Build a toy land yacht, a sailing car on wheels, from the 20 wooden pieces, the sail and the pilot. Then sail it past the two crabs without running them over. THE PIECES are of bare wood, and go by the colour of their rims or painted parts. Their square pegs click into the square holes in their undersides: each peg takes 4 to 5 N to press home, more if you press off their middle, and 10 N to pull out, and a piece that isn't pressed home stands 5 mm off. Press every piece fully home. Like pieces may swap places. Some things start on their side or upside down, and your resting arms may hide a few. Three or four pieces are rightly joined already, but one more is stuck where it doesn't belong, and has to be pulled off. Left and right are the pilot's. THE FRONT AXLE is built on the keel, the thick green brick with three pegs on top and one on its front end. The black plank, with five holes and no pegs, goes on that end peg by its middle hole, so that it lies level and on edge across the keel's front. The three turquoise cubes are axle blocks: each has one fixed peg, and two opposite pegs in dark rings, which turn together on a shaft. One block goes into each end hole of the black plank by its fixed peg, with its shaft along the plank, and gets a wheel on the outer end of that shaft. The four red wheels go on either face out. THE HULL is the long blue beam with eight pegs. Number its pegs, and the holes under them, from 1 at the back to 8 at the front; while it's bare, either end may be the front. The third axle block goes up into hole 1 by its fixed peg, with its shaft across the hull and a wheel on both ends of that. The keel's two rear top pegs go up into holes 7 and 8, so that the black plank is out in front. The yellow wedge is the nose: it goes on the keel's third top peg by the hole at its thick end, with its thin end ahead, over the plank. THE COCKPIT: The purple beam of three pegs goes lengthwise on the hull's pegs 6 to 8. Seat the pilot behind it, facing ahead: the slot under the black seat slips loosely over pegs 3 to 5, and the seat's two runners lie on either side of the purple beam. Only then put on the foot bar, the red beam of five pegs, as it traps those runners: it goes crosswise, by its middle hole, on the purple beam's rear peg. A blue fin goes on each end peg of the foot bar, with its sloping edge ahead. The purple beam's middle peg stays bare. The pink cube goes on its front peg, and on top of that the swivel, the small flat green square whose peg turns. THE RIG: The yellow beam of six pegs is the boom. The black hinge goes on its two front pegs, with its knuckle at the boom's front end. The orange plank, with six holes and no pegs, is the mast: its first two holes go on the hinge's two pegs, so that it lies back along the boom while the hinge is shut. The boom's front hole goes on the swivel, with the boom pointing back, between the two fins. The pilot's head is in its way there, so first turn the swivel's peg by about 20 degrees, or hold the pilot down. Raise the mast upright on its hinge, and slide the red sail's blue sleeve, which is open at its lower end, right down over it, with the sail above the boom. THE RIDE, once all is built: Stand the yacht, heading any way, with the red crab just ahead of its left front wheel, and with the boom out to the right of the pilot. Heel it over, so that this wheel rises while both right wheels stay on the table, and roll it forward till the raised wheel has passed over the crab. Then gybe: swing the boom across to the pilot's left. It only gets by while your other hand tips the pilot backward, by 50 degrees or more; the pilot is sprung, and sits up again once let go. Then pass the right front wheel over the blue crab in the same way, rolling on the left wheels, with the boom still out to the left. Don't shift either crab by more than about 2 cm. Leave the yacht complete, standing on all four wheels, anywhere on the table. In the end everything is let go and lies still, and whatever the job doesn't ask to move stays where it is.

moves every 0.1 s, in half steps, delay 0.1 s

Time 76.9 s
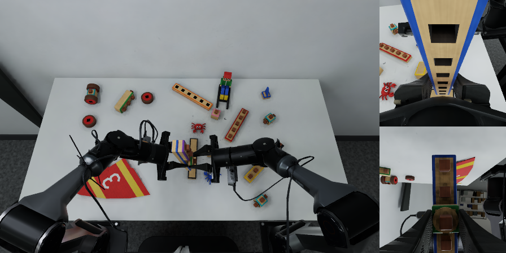C565 R504681306413550505498505400030 L496675302580560502498506400031

R551524525506512484490 L436560518505492526490
R554526526507516481490 L432562520506492528490
R558528531508518479490 L428566520507492530490
R559532533509520476490 L424570521506492532490
R557532533508512479490 L425570523508490532490
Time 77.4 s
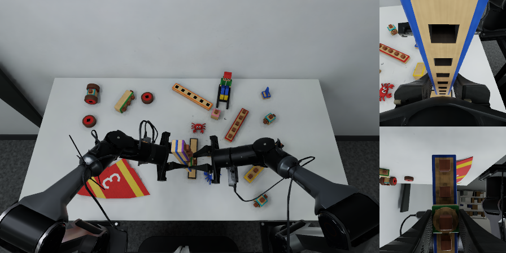C565 R505681305414551504497504400030 L495676302580560501498504400031

R551530530506500484490 L430566521507492530490
R518506505500494504490 L473526508506498513490
R499498494497494517490 L490508511507500506490
R496498491497504517490 L492506510507500506490
R498500492495514513490 L492506510505498506490
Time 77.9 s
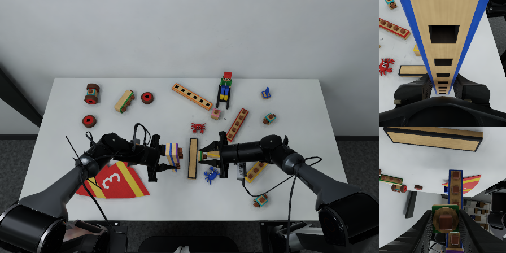C565 R512685311418556511495512401030 L487684303571570504500505400031

R500500491493510503490 L492506510504498505490
R502500495496504495490 L492506510504498505490
R502496495496500495490 L492506510506498504490
R501494493 L493504510506498504490
R499494494 L493506510504498505490
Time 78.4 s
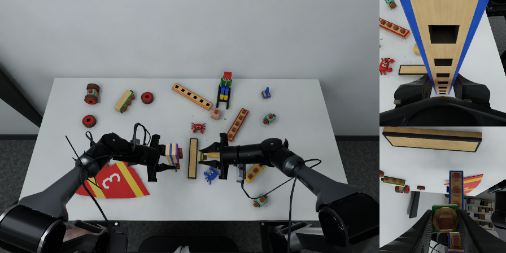C565 R513686311418556512492510401030 L486685303571570504500505400031

R499494494 L494504511504498505490
R498492495 L494504511506498504490
R498492496 L494504511506498504490
R499492494 L494504511506498504490
R499494494 L494504511504498505490
R499494494 L493504510504498505490
R499494494 L494504511506498504490
R499494494 L494504511506498504490
R499494494 L494504511506498504490
R499494494 L494504511504498505490
R500498496 L494504511504498505490
R500500496 L494504511506498504490
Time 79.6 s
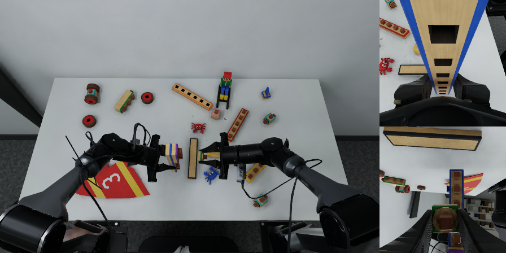C565 R513685311418556513491510401030 L486685303571571504500505400031

R500500496 L494504511506498504490
R499500494 L493504510506498504490
R499500494 L494504511504498505490
R500500496 L494504511504498505490
R500500496 L494504511506498504490
R500500496 L494504511506498504490
R499500494 L494504511506498504490
R500500496 L494504511506498504490
R500500496 L494504511506498504490
R498500496 L494504511506498504490
R495504494502490495490 L494504511504498505490
R491506495507480490490 L494504511506498504490
R490510498510470484490 L493504510504498505490
R491516500512464479490 L493504510504498505490
R495520502513462476490 L493504510504498505490
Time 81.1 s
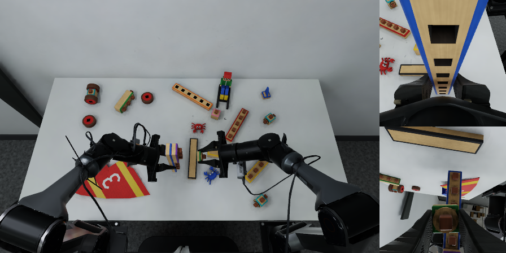C565 R512685311420560508502516401030 L486685303571571504500506400031

R498522505514462474490 L495504509504498505490
R502522510514464474490 L495502509506498504490
R506522513516466473490 L493502510506498504490
R508520518517468470490 L493502510
R511520524519468469490 L495502509
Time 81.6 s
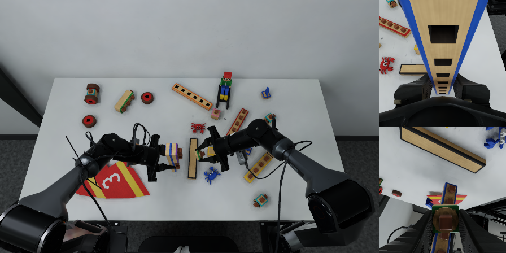C565 R511686314432573498530526408030 L486685303570571504500506400031

R516518530519470469490 L495502509
R518520534519470469490 L495502509
R520518539520472467490 L495502509
R523518545522474466490 L495502509
R525516550521476464490 L495502509
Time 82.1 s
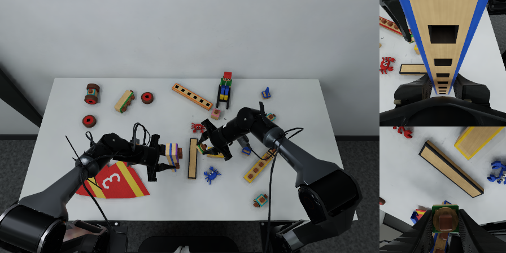C565 R512688322449586498554531422030 L486685304570571505501506400031

R525514555523478463490 L494502507
R527514558523480463490 L495500504
R526514563525480462490
R528514566524482461490
R527514569524484461490
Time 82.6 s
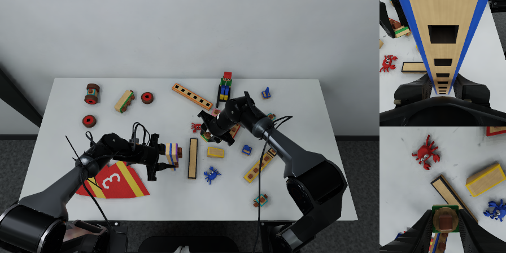C565 R516688333470595509572528437030 L485685304569572506501507400031

R529516573523486459490
R530516574523486459490
R530520574520488458490
R526522572520488458490
R520518548513492470490
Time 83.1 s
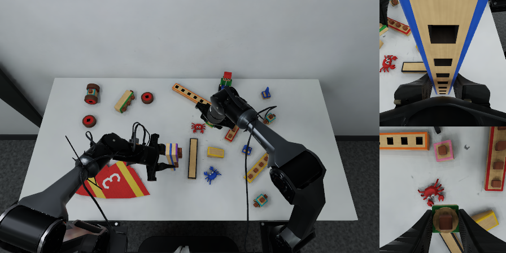C565 R520690348495597523584517449030 L485685304569572506501508400031

R517520543512494473490
R514520540511494475490
R514520540511494475490
R511524528507496481490
R508526518505498487490
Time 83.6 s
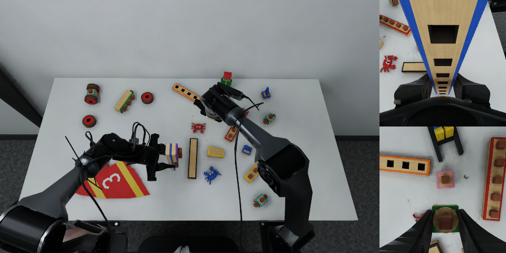C565 R522694356510594532589506454030 L485685304569572506501508400031

R506526513502498490490
R503524512503498492490
R502524510501498493490
R501524511502498495490
R499524512502498495490
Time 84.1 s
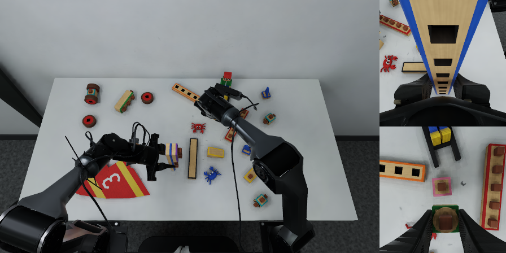C565 R523698357516593533589500455030 L485685304569572506501508400031

R499518512
R497514508
R495508509
R495506509
R497506508
R496506506
R496506506
R496506506
R496506506
R496506506
R498506505
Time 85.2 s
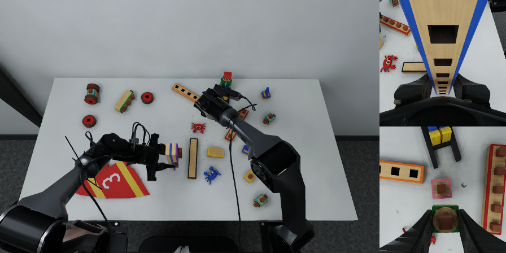C565 R523700358518593533589499455030 L485685304569572506501508400031

R498504505
hold
hold
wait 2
R500502500501494502490
R500504500499488503490
